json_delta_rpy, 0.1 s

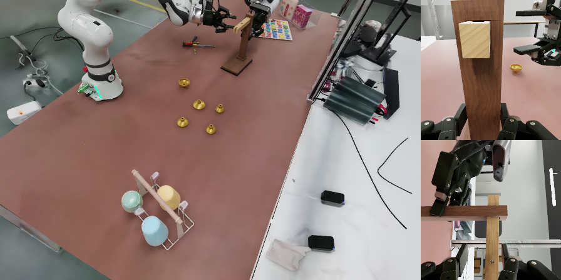R 434 60 257, 95 31 -2, 2 1 100, 49. L 500 124 168, -12 -95 -30, -99 12 0, 49. Camera 848 -1136 859, -22 56 -80, 89 45 7

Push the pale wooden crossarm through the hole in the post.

{"right": {"position": {"x": -9.0, "y": 4.2, "z": -5.0}, "rotation": {"roll": -0.5, "pitch": 2.5, "yaw": 0.0}, "grip": 0.56}, "left": {"position": {"x": -0.4, "y": 0.0, "z": 0.4}, "rotation": {"roll": 0.2, "pitch": -0.1, "yaw": 0.0}, "grip": 0.78}}
